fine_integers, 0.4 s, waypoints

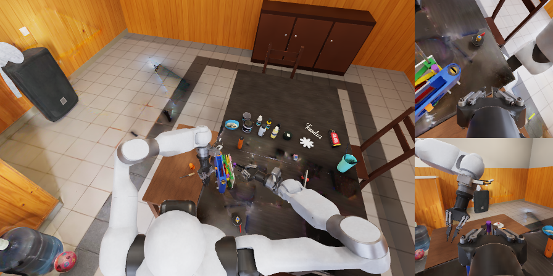R 448 -227 247, 60 76 -25, 78 -62 -1, 13. L 383 -77 141, -48 -9 -87, -71 62 32, 17. Camera -119 -62 1162, 63 -1 -77, 1 -100 2
44828,-22739,24734,-19259,-9205,-14856,1260,38252,-7675,14071,11732,-23729,-1833,1675

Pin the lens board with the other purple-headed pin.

44828,-22826,20092,-19281,-9243,-14842,0,38254,-7662,14046,11723,-23729,-1832,1762
